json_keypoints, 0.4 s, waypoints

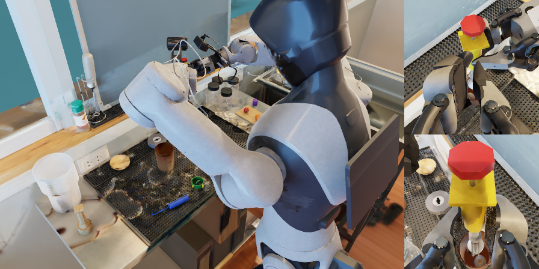R 565 -89 248, 45 86 -26, 89 -46 0, 22. L 530 -50 297, 67 -66 -35, -70 -71 0, 0. Camera -282 681 903, 54 -55 -64, -71 -70 0
{"right": {"points": [511.8, -191.9, 280.0, 546.9, -79.6, 248.5, 583.8, -98.9, 248.3]}, "left": {"points": [449.8, 29.0, 339.0, 522.9, -57.1, 297.4, 537.0, -42.9, 297.4]}}

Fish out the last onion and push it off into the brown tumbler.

{"right": {"points": [515.2, -192.3, 271.9, 560.1, -85.0, 240.4, 577.8, -94.4, 240.3]}, "left": {"points": [449.3, 24.5, 338.0, 522.1, -61.9, 296.5, 536.2, -47.8, 296.5]}}
